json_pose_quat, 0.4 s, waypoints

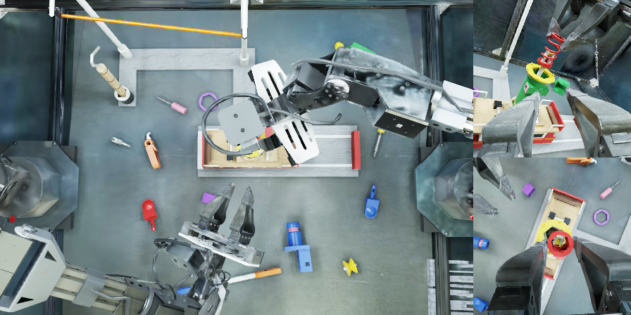R 90 -14 240, -19 44 -88, 91 42 1, 26. L -5 10 199, 95 -31 -1, -27 -82 51, 26. Camera -3 4 857, 8 2 -100, 1 -100 -2
{"right": {"position": [0.090, -0.014, 0.240], "rotation": [0.207, -0.523, -0.816, -0.136], "gripper": 0.026}, "left": {"position": [-0.005, 0.010, 0.199], "rotation": [0.292, 0.707, 0.076, 0.640], "gripper": 0.026}}

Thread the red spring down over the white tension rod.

{"right": {"position": [0.086, -0.012, 0.241], "rotation": [0.208, -0.520, -0.817, -0.138], "gripper": 0.000}, "left": {"position": [-0.006, 0.010, 0.199], "gripper": 0.027}}
